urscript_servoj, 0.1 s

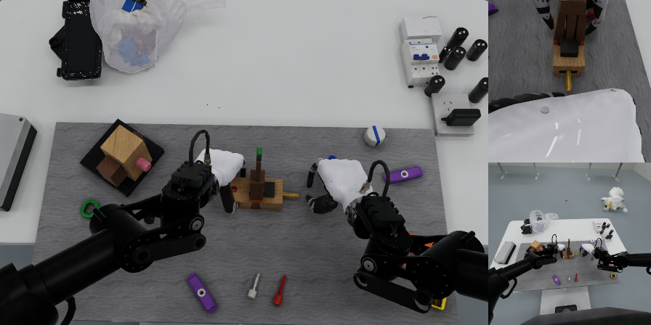R joints 70 -29 -21 88 -59 -26 -33, 440 -111 82, 7 68 -73, 100 -4 6, 15, tips -55 117 183, -63 160 203, -63 120 151, -83 124 141, -103 129 132. L joints -54 1 -17 -61 85 -14 36, 443 19 64, -23 -47 -85, 97 -16 -17, 52, tips 35 104 188, 38 190 198, 43 127 147, 64 131 139, 85 135 132. Camera 150 3 977, 36 1 -93, 2 -100 0
servoj([1.2271, -0.5012, -0.3596, 1.5388, -1.0220, -0.4496, -0.5710]) # right
rq_move(213) # right
set_thumb([-0.055, 0.117, 0.183]) # right
set_index([-0.063, 0.160, 0.203]) # right
set_middle([-0.063, 0.120, 0.151]) # right
set_ring([-0.083, 0.124, 0.141]) # right
set_little([-0.103, 0.129, 0.132]) # right
servoj([-0.9488, 0.0244, -0.2958, -1.0569, 1.4895, -0.2443, 0.6333]) # left
rq_move(109) # left
set_thumb([0.035, 0.104, 0.188]) # left
set_index([0.038, 0.190, 0.198]) # left
set_middle([0.043, 0.127, 0.147]) # left
set_ring([0.064, 0.131, 0.139]) # left
set_little([0.085, 0.135, 0.132]) # left

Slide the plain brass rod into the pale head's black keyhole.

servoj([1.1976, -0.5228, -0.3210, 1.5026, -0.9699, -0.4111, -0.4658]) # right
rq_move(200) # right
set_thumb([-0.055, 0.118, 0.183]) # right
set_index([-0.063, 0.159, 0.203]) # right
rq_move(240) # left
set_index([0.038, 0.189, 0.198]) # left
